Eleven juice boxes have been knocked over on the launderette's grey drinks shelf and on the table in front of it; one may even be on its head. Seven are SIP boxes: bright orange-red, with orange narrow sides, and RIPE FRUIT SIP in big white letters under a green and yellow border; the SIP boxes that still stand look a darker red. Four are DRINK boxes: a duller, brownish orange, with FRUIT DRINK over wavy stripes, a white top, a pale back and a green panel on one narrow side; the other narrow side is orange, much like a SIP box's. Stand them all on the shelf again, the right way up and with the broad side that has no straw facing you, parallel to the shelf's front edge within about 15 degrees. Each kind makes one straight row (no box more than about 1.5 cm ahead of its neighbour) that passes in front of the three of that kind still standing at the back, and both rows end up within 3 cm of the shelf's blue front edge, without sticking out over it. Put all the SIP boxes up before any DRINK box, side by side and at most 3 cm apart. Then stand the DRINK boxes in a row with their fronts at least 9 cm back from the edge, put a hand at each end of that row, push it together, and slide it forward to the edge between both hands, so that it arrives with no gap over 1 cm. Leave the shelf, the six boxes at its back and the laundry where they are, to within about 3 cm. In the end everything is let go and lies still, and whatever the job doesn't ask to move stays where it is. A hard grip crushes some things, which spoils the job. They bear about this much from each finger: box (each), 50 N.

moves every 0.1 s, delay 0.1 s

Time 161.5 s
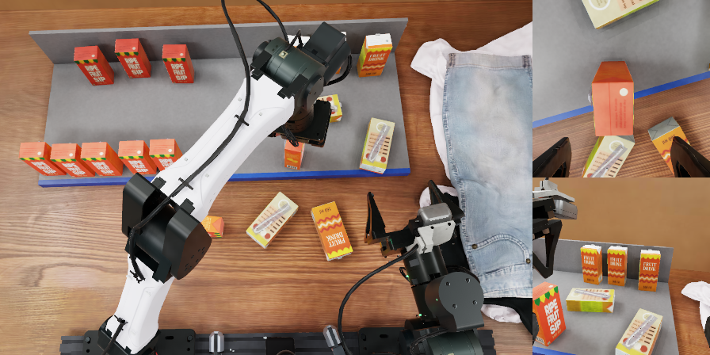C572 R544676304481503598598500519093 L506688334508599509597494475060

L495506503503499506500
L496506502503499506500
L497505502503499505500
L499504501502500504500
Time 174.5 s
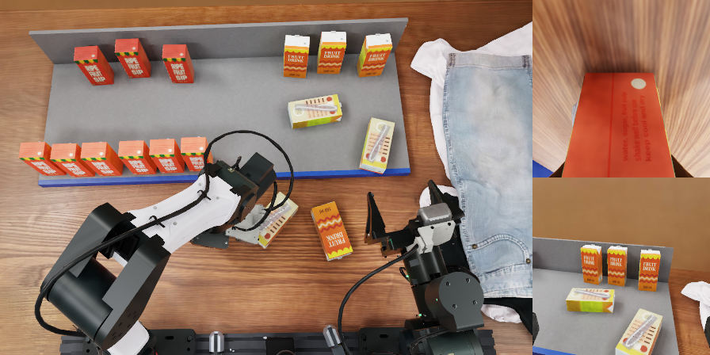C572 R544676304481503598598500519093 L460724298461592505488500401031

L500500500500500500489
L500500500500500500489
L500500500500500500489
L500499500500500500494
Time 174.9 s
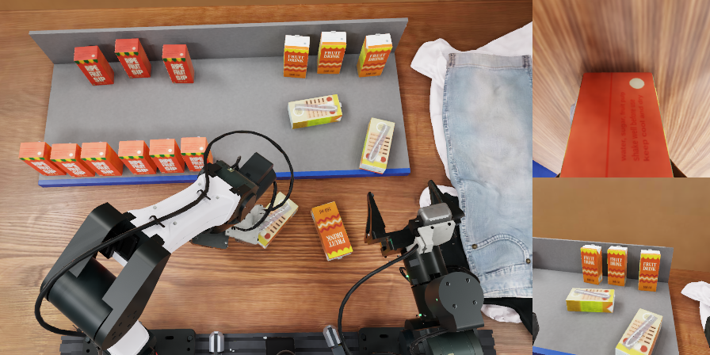C572 R544676304481503598598500519093 L460724298461592505487499401029

L500500500500500500494
L500500500500500500494
L500500500500500500504
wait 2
L502495502501500499500
L505490504502500497500
L507483502500498493500
L510477500497496489500
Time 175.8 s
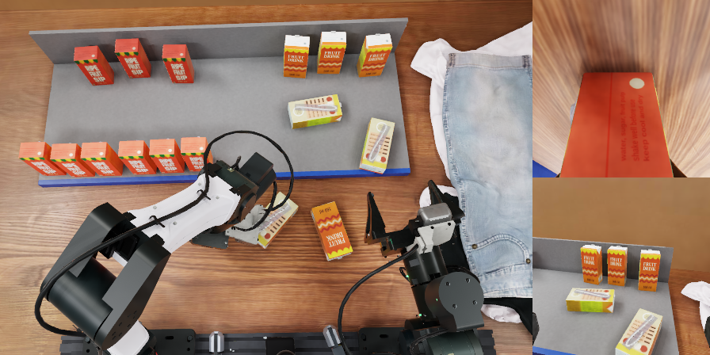C572 R544676304481503598598500519093 L459723297461592502488497401029

L515470500494489475500
L522466503494483462500
L523464503495480453500
L525464501497481449500
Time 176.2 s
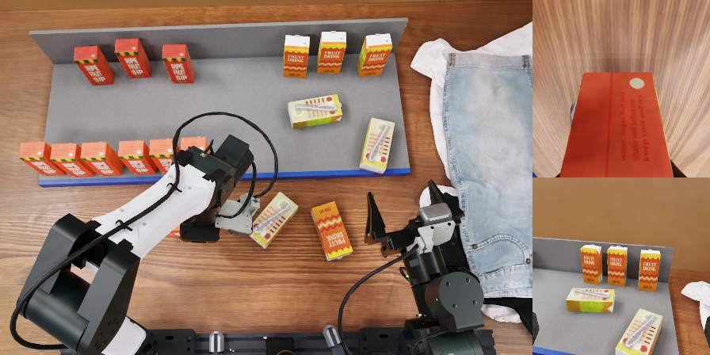C572 R544676304481503598598500519093 L459715298492599491508492401029

L526464500501483447500
L526465496503485446500
L527464495508488444500
L528461497512491443500
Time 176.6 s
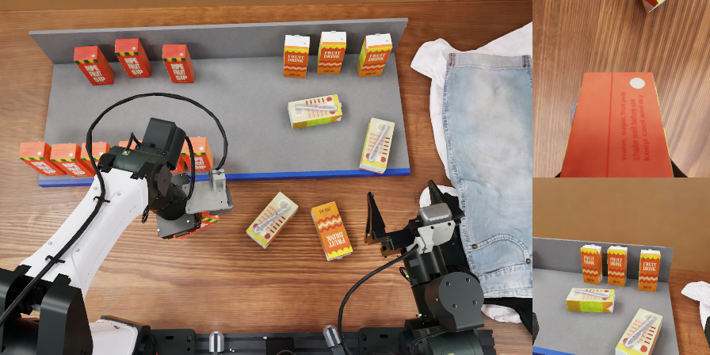C572 R544676304481503598598500519093 L461707299540592500526488404029

L531462496517496444500
L533463496521499445500
L527478495524502449500
L519490495525503453500
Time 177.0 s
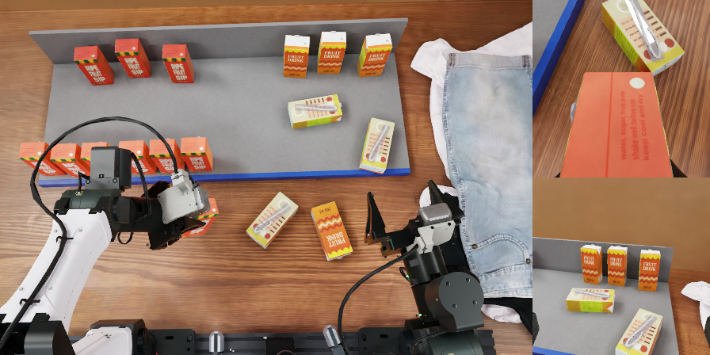C572 R544676304481503598598500519093 L465704301572566520529497404029

L514502494518503466500
L511508492511504477500
L510502494505504485500
L508498496503504489500
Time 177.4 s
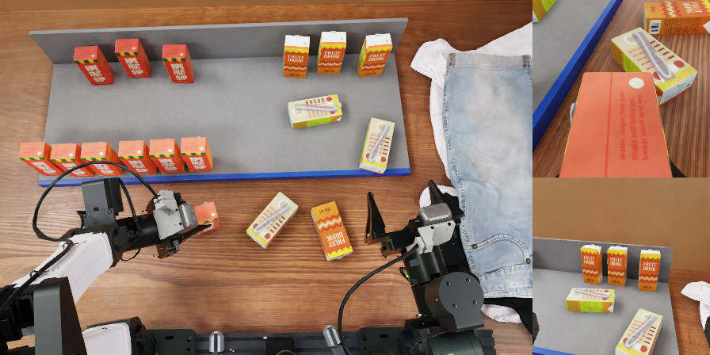C572 R544676304481503598598500519093 L465711300584546529530505405029

L507493497503503491500
L506492496502503493500
L505492496501503494500
L505492496501503494500
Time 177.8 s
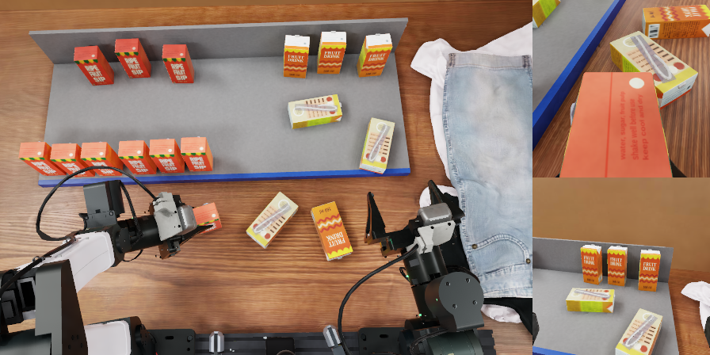C572 R544676304481503598598500519093 L466711301586543529529506405029

L505492497501502494500
L505492497501502495500
L505492497501502495500
L504493498501502496500
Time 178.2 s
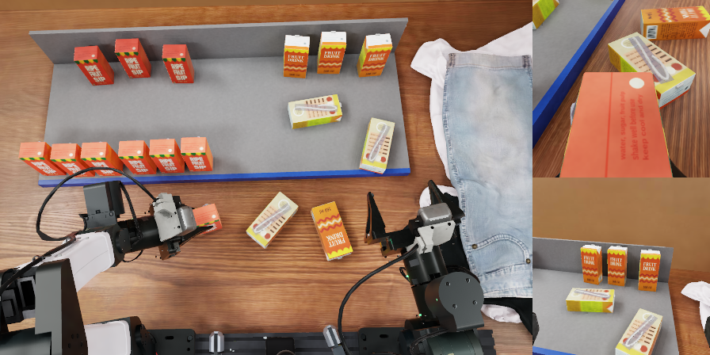C572 R544676304481503598598500519093 L466710300587541528529506404029

L503494498501502496500
L502496499
L501497500
hold
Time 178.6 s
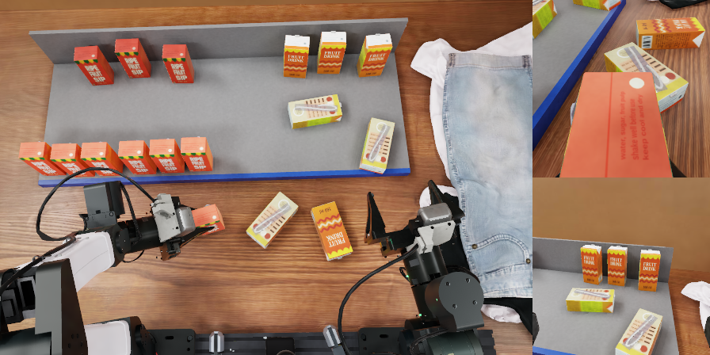C572 R544676304481503598598500519093 L467709299588538527528505404029

hold
hold
hold
L500505500498499500500
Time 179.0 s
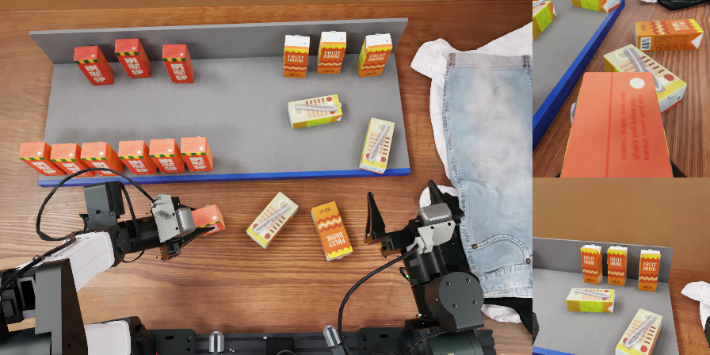C572 R544676304481503598598500519093 L467709299588538527527505404029

L500509498495499500500
L501510497494499500500
L501510496494499500500
L500507497495499500521
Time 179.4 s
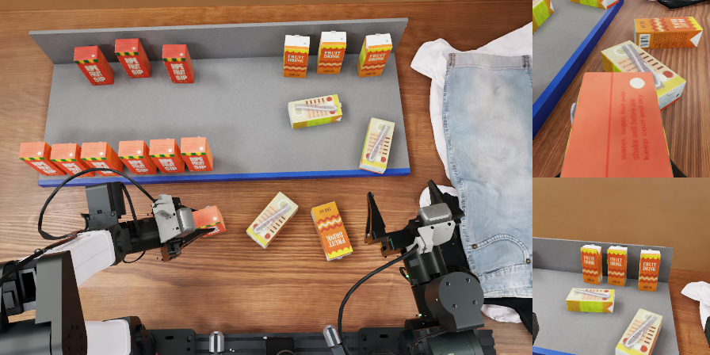C572 R544676304481503598598500519093 L467711299589538526527502404033

L500505498496499500521
L500504499497499501512
L499505499497499501500
L499506499497499502500
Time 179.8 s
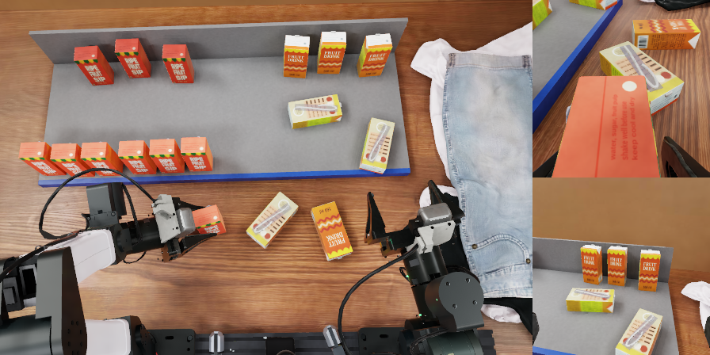C572 R544676304481503598598500519093 L468710299589537526527501404049

L499506499497499502500
L495505505495497511520
L491505511493495519520
L488503515488494534509
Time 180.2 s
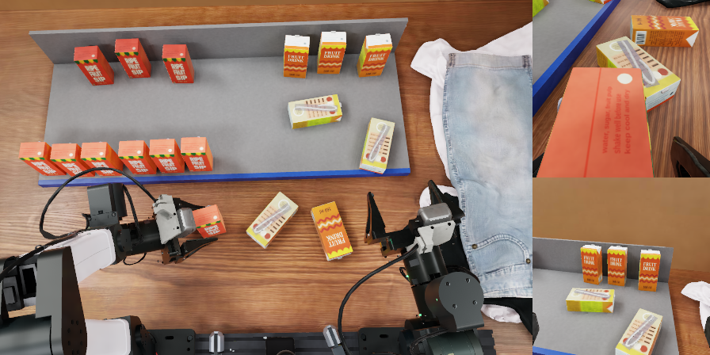C572 R544676304481503598598500519093 L467712298585547522529493404068

L485501518484494544500
L483501516484494552500
L479501515487494556500
L480499514493497557500
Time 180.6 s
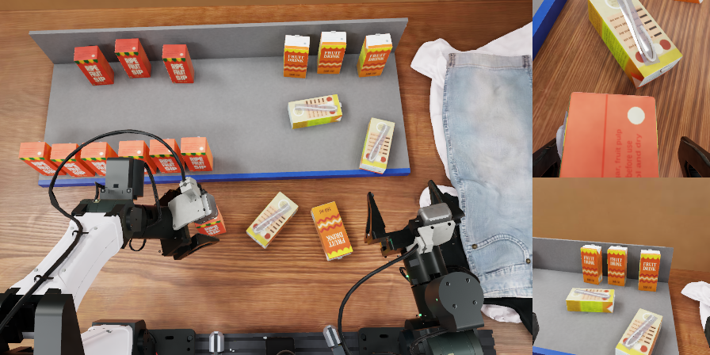C572 R544676304481503598598500519093 L468712297560580506529485405068

L481496515500499556500
L487496512503501542500
L491495509504502530500
L492495509505500518500
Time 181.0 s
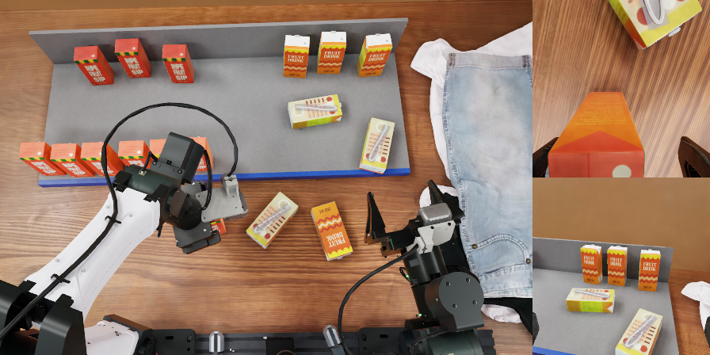C572 R544676304481503598598500519093 L467711297519598499527494404068

L494495511505499511500
L494496510505499507494
L495496509504499505494
L497496509504500504489
